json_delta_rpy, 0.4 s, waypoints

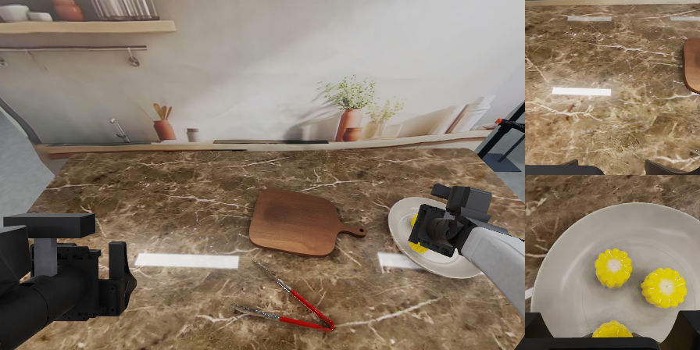R 467 -434 35, 55 -28 -79, -46 -89 0, 39. L 297 252 204, 70 0 -71, 0 -100 0, 74. Camera 160 -7 625, 69 0 -73, 0 -100 0

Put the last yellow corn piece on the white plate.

{"right": {"position": {"x": 12.0, "y": -10.0, "z": -1.0}, "rotation": {"roll": -1.1, "pitch": -2.2, "yaw": 0.5}, "grip": 0.00}, "left": {"position": {"x": 0.0, "y": 0.0, "z": 0.1}, "rotation": {"roll": 0.0, "pitch": -0.1, "yaw": 0.0}}}
